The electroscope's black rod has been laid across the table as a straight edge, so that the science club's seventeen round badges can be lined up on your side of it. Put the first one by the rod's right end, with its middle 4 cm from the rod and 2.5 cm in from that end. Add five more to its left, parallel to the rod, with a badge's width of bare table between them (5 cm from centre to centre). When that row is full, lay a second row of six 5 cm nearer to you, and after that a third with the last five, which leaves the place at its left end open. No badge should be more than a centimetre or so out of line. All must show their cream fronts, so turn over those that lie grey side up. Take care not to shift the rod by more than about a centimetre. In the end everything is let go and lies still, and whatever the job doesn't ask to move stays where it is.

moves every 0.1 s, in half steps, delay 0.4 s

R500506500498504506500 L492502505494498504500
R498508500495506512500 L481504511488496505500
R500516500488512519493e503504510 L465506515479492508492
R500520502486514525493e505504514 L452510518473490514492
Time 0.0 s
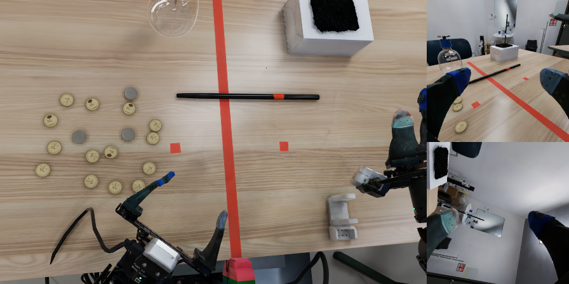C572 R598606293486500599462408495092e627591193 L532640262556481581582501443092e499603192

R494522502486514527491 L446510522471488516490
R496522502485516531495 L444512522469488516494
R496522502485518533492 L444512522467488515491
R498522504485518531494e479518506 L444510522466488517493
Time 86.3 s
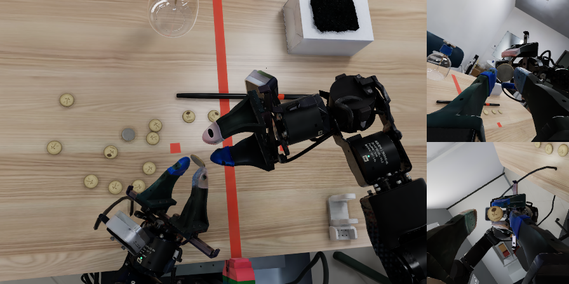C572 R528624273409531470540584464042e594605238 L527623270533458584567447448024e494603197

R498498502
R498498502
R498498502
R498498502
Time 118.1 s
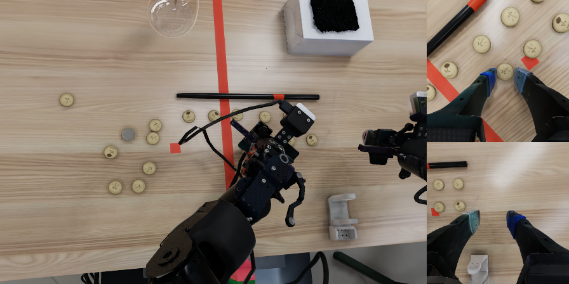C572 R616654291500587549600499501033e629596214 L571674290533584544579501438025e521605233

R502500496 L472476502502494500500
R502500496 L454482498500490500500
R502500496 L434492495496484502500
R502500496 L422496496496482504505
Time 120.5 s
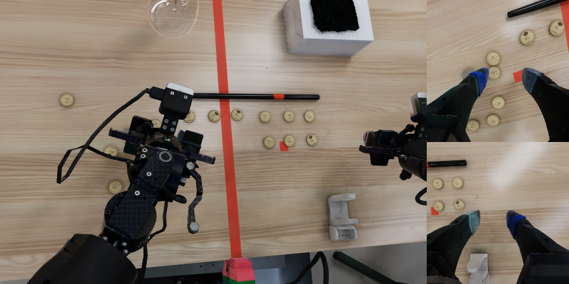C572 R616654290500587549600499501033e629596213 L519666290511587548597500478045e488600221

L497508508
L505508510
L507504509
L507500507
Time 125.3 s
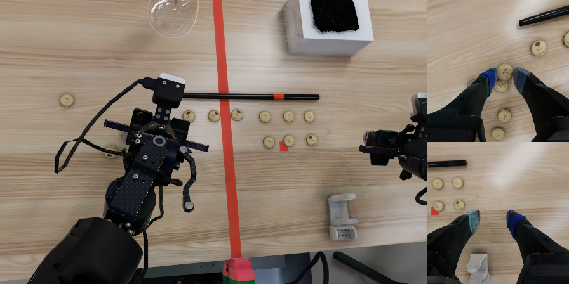C572 R616654290500587549600499501033e629596213 L517669294509588547598500480024e492601225

L584496485500514498490
L587496487502516496490
L585496487500516498490
L583498487500514498490
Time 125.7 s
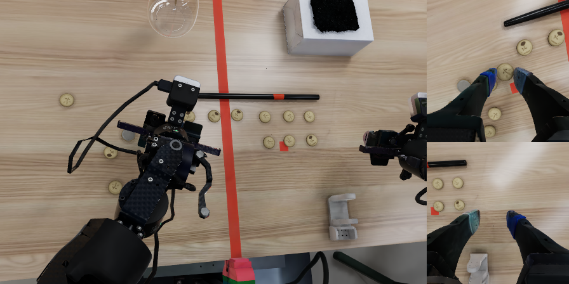C572 R616654290500587549600499501033e629596213 L523668293510588547597502477024e493602225

L587498489500514498490
L581502494502514498490
L575506496502514498490
L562510501502510498490
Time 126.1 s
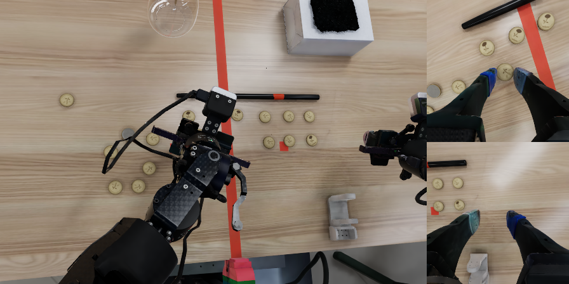C572 R616654290500587549600499501033e629596213 L538668289514588545595501468024e498604226

L556512505502508500490
L544512508502508500490
L535512509500506498490
L521510510
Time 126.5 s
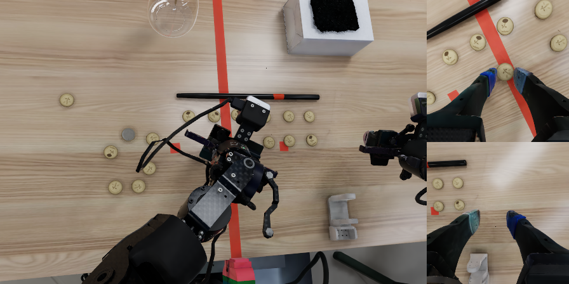C572 R616654290500587549600499501033e629596213 L551670288518588544592501461024e505605228

L513508509
L511502507
L508500505
L506500500
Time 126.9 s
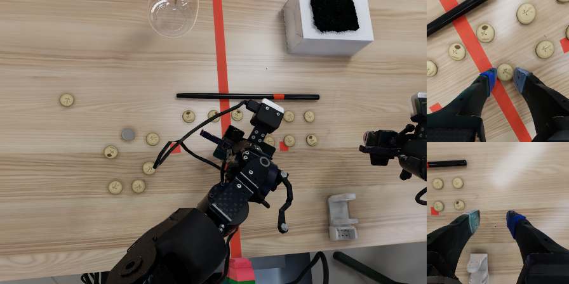C572 R616654290500587549600499501033e629596213 L557673288519588543591501458024e511606231

L504500500
L504500498500502500514
L504500498500502500511
L502490500500502500510e487494511
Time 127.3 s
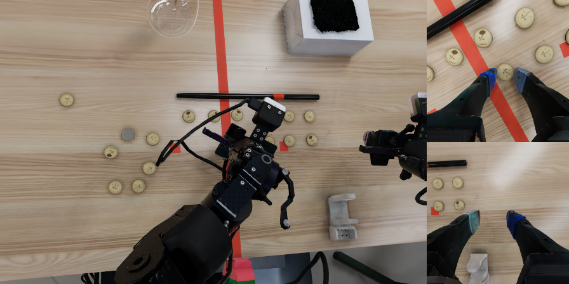C572 R616654290500587549600499501033e629596213 L558674290519588544591501458024e513606231

L502480500e481494511
L486474503
L474476504502502502500
L452482498500504502500
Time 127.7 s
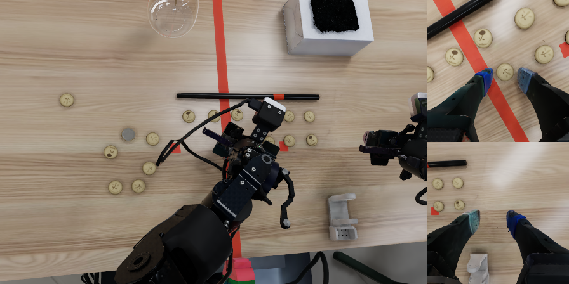C572 R616654290500587549600499501033e629596213 L558673289520588544591501458034e513606232

L440486495498506502500
L426492492498506504500
L420492492498506504500
L421494490498506504500
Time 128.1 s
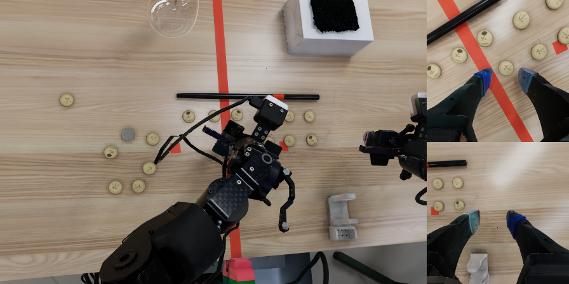C572 R616654290500587549600499501033e629596213 L556669289521588543590500456036e508604232

L417496489498506506500
L419496487496506506500
L419494489496504504500
L421494490498504504500
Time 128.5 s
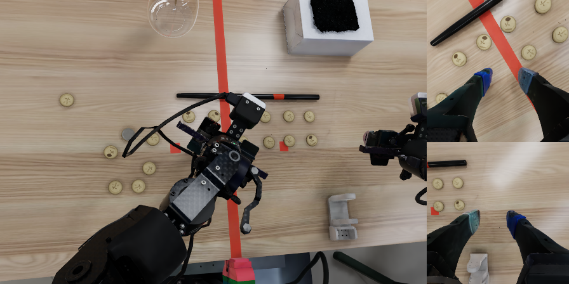C572 R616654290500587549600499501033e629596213 L544667288523588541587500451036e497602230

L425496490498504504500
L448498492
L456500496498504502500
L464502497
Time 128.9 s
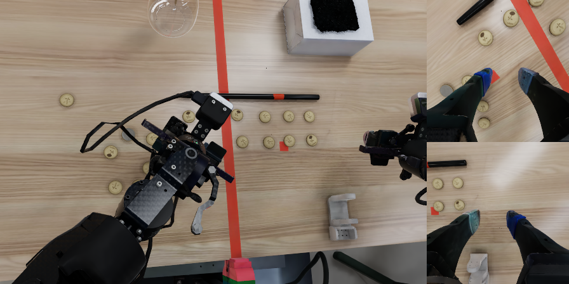C572 R616654290500587549600499501033e629596213 L530666285523590537585500448036e488598227

L462502501500502502500
L466504503
L476506502500502502500
L478506502
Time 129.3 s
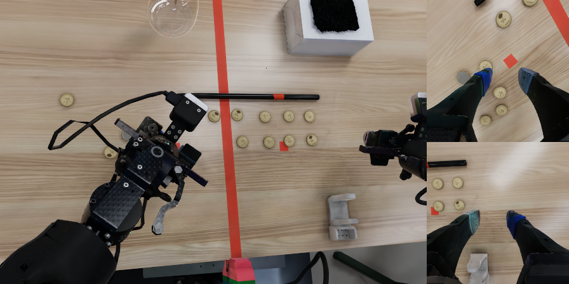C572 R616654290500587549600499501033e629596213 L521665284523591535583500445036e482595225

L486502505
L489506507
L491508509500502500500
L493508507
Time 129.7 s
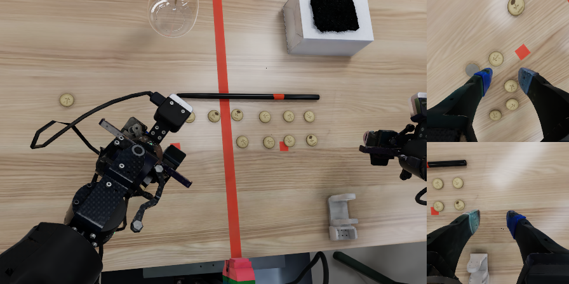C572 R616654290500587549600499501033e629596213 L516667283523591534583500444036e481594224

L503506508
L511508509
L511506507
L510502505
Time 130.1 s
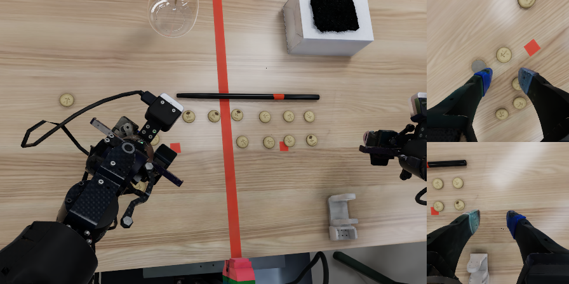C572 R616654290500587549600499501033e629596213 L512668284522592533583501444036e481593224

L508498503
L506498502
L506500500
L506500500
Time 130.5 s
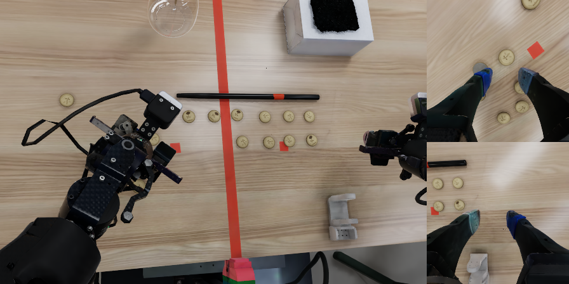C572 R616654290500587549600499501033e629596213 L512669285522592533583500444036e482594225

L506500502
L506500502
L506498500
L506498500
L504500500
L504500500
L504500500
L510510505
L513520507
L515522509
L515520509
L513514509
L511510507
L508508503500502500477
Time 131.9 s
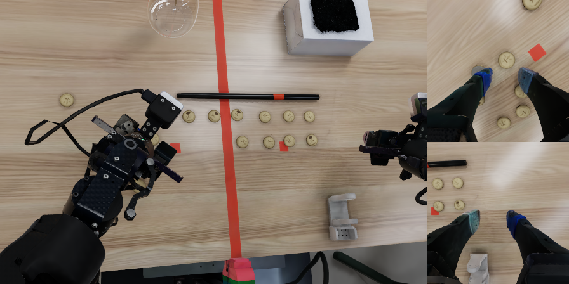C572 R616654290500587549600499501033e629596213 L513672285522592533583501444036e483595226

L506506498500502500477
L502504496498502502486
L500504496498500502489
L500484496498500502490
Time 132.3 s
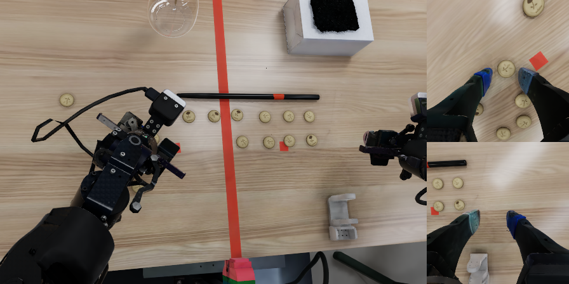C572 R616654290500587549600499501033e629596213 L515674288523591535583500444031e486596228

L500462496498500502490
L500468500
L492488501
L492498499
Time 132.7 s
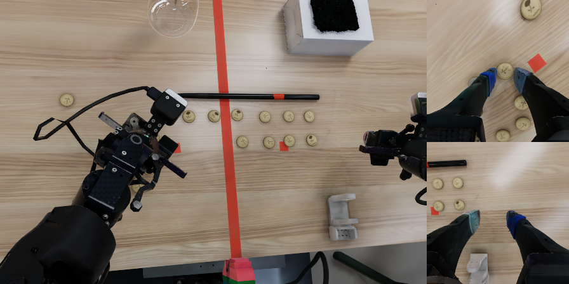C572 R616654290500587549600499501033e629596213 L515673288523591534582500443024e486596228

L496500500
hold
hold
hold
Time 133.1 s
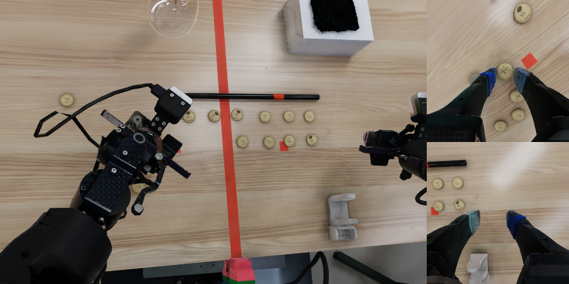C572 R616654290500587549600499501033e629596213 L516669287523591533582500443024e484595228

L508498499
L520494498500498500490
L540492497500496498490
L554494496500496498490
L571496496500496498490
L577498494500496498490
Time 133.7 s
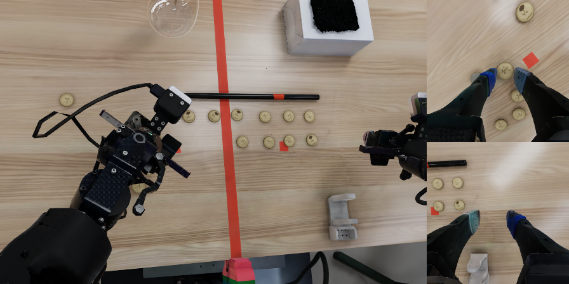C572 R616654290500587549600499501033e629596213 L516669287521592534583501444024e484595228

L581500492500496496490
L579500490498496496490
L575506494
L572510498500498498490
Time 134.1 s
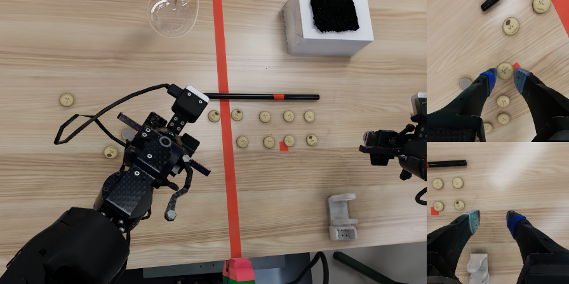C572 R616654290500587549600499501033e629596213 L524668287519592536586502449024e487597228

L558514503
L552514504500500498490
L538516505
L531514511502500498490
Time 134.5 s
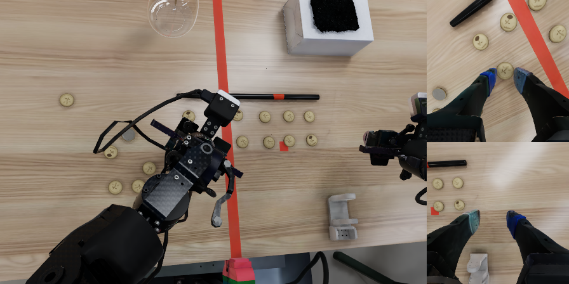C572 R616654290500587549600499501033e629596213 L536668287518592536588501452024e494601230

L519512512
L513510509
L509504507
L508500503
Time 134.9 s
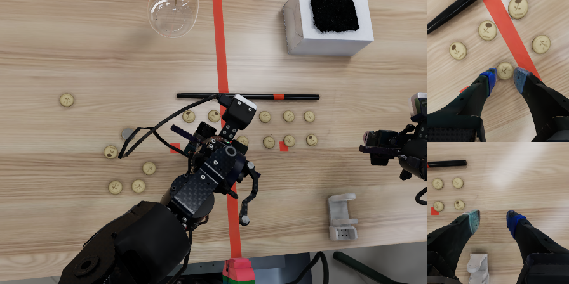C572 R616654290500587549600499501033e629596213 L544672287518592535589501454024e501603232

L506500500
L506500500
L504500500500502500514
L504500500500502500510
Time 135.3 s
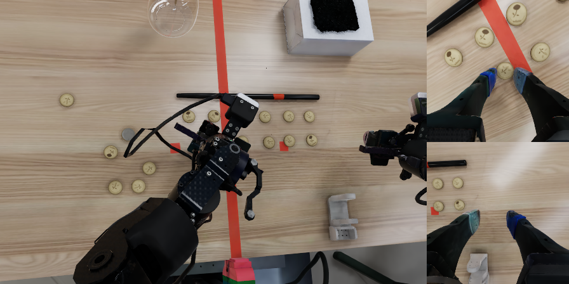C572 R616654290500587549600499501033e629596213 L545674288518591536589501455024e503603233

L504492500500500500507
L502482498
L492476497500498500500
L476476496502496500500
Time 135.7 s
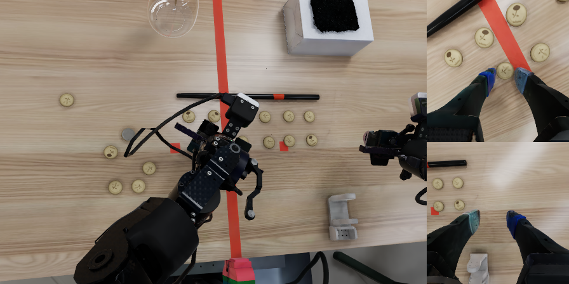C572 R616654290500587549600499501033e629596213 L545674288518591536589501455030e503603233

L457482490502490502500
L445488486500486500500
L435494479498482500505
L428496478498480502505
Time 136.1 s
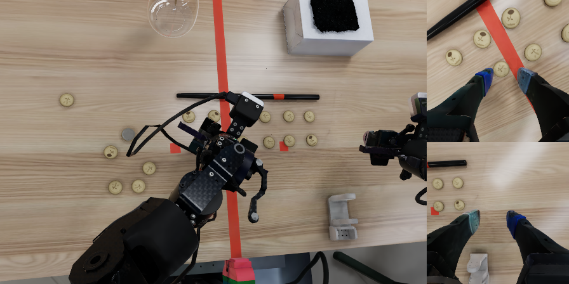C572 R616654290500587549600499501033e629596213 L546670288518591537589500455033e501603232

L428496476498482502506
L428498474498482502500
L428498476500482502500
L430496476500482502500
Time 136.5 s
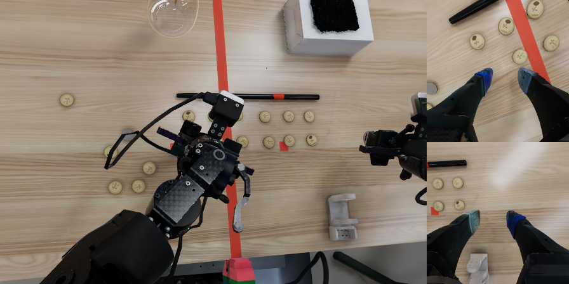C572 R616654290500587549600499501033e629596213 L536667286515591539593500464036e494602228

L430496476500480502500
L430496476500480500500
L430498476498482500506
L430498476498482502506
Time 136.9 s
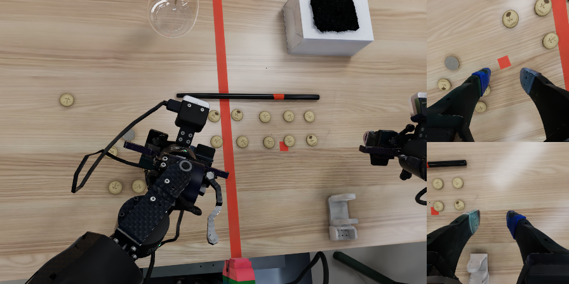C572 R616654290500587549600499501033e629596213 L523666282509591540597500476040e487599221

L455498484500490502500e490494473
L463502489500490502500e496496478
L467506487498490500500
L469508489498492500500
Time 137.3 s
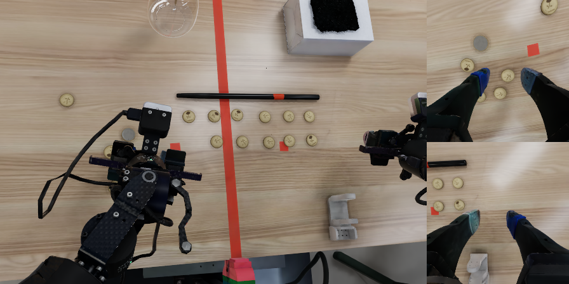C572 R616654290500587549600499501033e629596213 L511665278505591540599500489044e482596216

L468508495500492502500
L474510496500494500500
L478508498500494500500
L482506497
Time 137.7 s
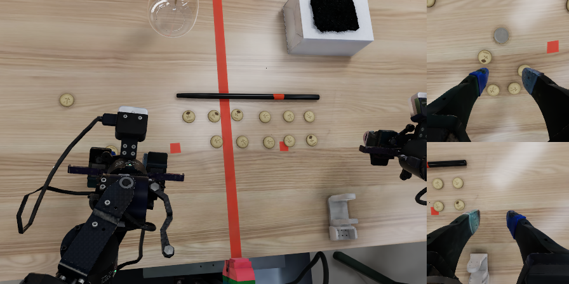C572 R616654290500587549600499501033e629596213 L504665277501591540600500496045e480595212

L488506501
L488510503
L490510505500498500500
L495510508
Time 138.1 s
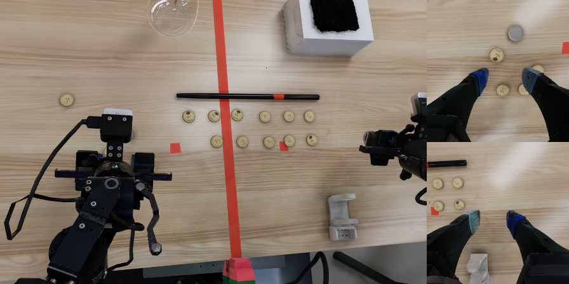C572 R616654290500587549600499501033e629596213 L499666276500591540600500500045e479595211

L501508512
L505504510
L505500506
L506498504
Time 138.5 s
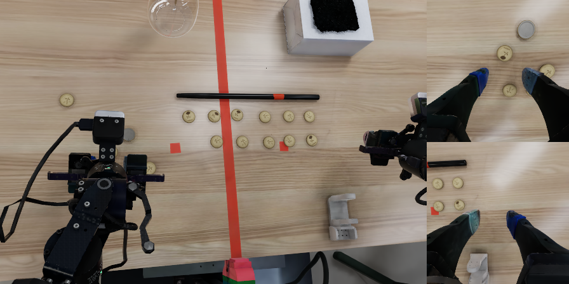C572 R616654290500587549600499501033e629596213 L496669275498592539600502501045e480595211

L506498504
L506500504
L504500504
L506498504
